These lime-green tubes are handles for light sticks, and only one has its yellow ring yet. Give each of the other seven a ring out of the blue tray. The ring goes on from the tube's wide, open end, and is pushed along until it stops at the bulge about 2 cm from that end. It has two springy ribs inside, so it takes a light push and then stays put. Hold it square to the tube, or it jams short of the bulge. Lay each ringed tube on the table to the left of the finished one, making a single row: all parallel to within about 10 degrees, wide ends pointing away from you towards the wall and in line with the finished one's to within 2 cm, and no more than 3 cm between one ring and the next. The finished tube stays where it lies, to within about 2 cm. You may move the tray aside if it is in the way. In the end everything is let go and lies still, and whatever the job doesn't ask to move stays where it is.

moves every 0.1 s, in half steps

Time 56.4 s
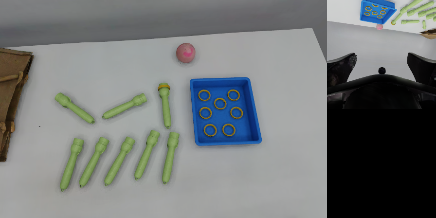C567 R571609244469542585406503465100 L433615237499548588400502497100

R499492510494500497460 L501480510493506505460
R500484520486500495460 L504460520487510509460
R499478534481500492468 L507442539483516515460
R498474544479498490487 L509434551480520516477
R498474546479498490500 L511438555481522514490
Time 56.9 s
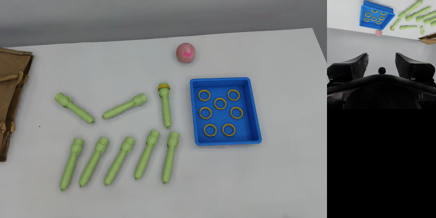C567 R570607248470554579407501463053 L434606242501557582400494505045

R497476552481500490500 L514446566481522512500
R497480560481500490500 L513454574481522512500
R496482564479500490500 L509458579481520514500
R500486548487500493500 L507470557487516511500
R500492550487500491500 L515480558487516507500
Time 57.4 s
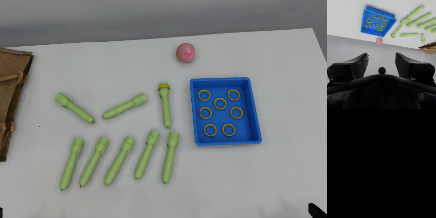C567 R569604259473567570407502462053 L435598256506567574403486520044

R493498556485498491500 L518486566483516507500
R490502567479498490500 L519486582481518510500
R495500552487500493500 L511490561487514509500
R495504554489500493500 L513498561489514509500
R495508560487500493500 L516504568487516511500
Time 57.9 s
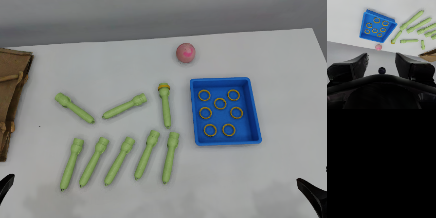C567 R567605269475577559408501461053 L438596269510575566406485531044

R492514570483498490500 L521506582485520511500
R495510552489498491500 L517504562489514509500
R494514550491498491500 L517510560489514509500
R493520556489498491500 L520518566487516509500
R490524565487498491500 L523522578485518511500
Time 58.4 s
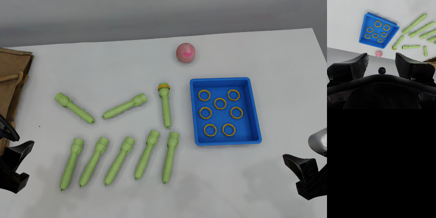C567 R565609279479584549409501459053 L442599283512581557411483543044

R494518550491498493500 L519518558489514507500
R494522548491498491500 L519524556489514507500
R491528551489498491500 L523530560489516507500
R489534559487496491500 L528536573487518509500
R494526544491498493500 L523530552489514507500
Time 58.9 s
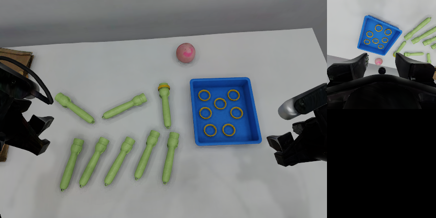C567 R562616289483591539409501458053 L446605296513586549417482553044

R494530542493498493500 L524534550489514507500
R492534545491496491500 L525540552489514507500
R489544553489496491500 L530548563487516507500
R494532540493496491500 L522538546490514505500
R495534538493496493500 L522542542489514507500
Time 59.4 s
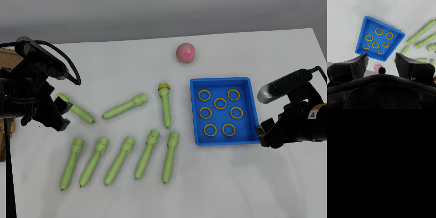C567 R560624296486594530410501456053 L450613307514590542423483562044

R492540541491496491500 L526548547489514507500
R490550545489496491500 L533558553489516507500
R495538534493496493500 L525546538491512505500
R495540532493498493500 L523550534491514505500
R495544536491496493500 L524554540491514505500
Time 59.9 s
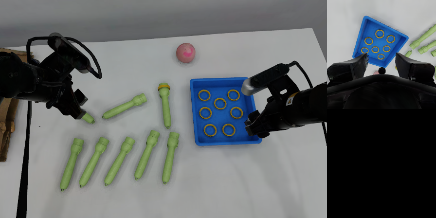C567 R558633303489597522411501455053 L454623315514593534429485569044

R492554539489496491500 L530564547490516505500
R495540530493496493500 L525550532491512505500
R496542526493496493500 L526552526491514505500
R496548528493496493500 L528560529490514505500
R493560532491494491500 L531570535490516505500
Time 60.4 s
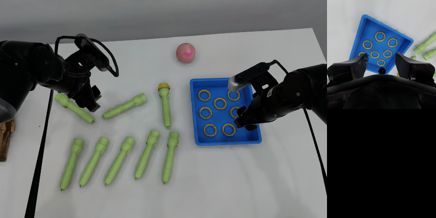C567 R557643308493599514412500453053 L459635323514595528436487576044

R496544524493496493500 L524556522490512503500
R498546520493496493500 L524558518490512503500
R498550522493496493500 L526564520492514503500
R496562524491494491500 L532574523490516503500
R496546518495494493500 L527558514492512503500
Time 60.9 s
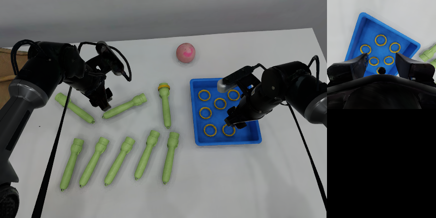C567 R556655311497600506413500451053 L463648327513597520443490582044

R499546516495494493500 L525560512492512503500
R499548516494496495500 L525562512492512503500
R499552516494496495500 L525566512492512503500
R499546512496496496500 L524562506492512501500
R503536510 L518552504494508501500
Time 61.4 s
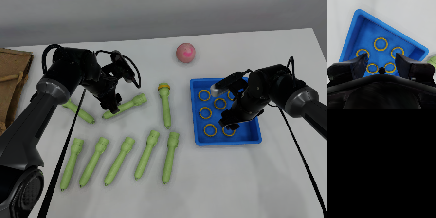C567 R555665313499600501413499450053 L466661329512598515449494586044

R505526510 L512542503496506500500
R505520509 L512534505
R505518507500498498500 L511528507
R506518503 L509524509
R508518501 L509522507
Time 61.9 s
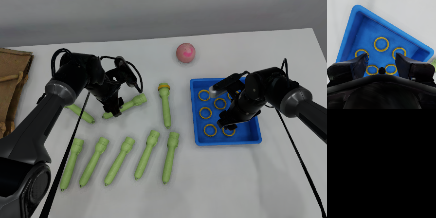C567 R555668314499600501413500450053 L467667330512598513451495587044

R508516503 L509522507
R510516501 L510522505
R510518499 L508522505498500500500
R510514499 L508516503
R510510499 L508510503
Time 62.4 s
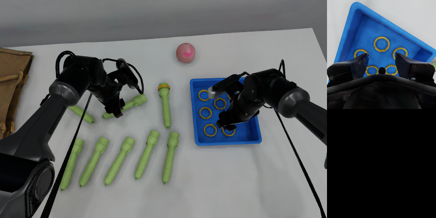C567 R555670314499600502414500450053 L467670330512599512451495587044

R510508499 L508504501
R510506499 L508502501
R510506499 L508502501
R510506499 L508502501
R510506499 L506502501
R510506499 L506504499
R510506499 L506504499
R506504499 L506504499
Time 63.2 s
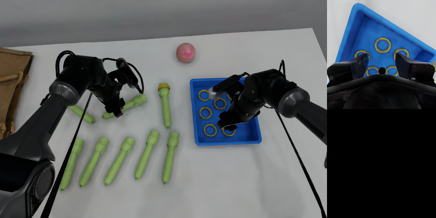C567 R556670314499600501414500449053 L467670331512598513451495587044

R504502498 L506504499
L506504499
L506504499
L506504497
L506502499
L504502498
